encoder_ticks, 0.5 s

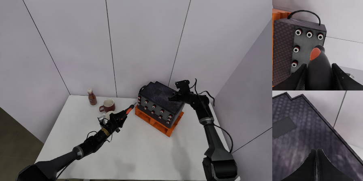R joints 7 99 -104 10 50 -18, 485 -207 293, 72 26 -64, 37 -93 4, 0. L joints -29 78 -37 9 -38 -109, 353 83 237, 81 -59 0, 12 17 98, 32. Camera -66 8 901, 68 2 -74, 6 -100 3
2129,3170,867,2159,2622,1843,0,1715,2935,1631,2153,1610,811,32

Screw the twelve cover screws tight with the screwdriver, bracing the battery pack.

2105,3194,867,2214,2633,1796,0,1715,2938,1628,2153,1613,817,0
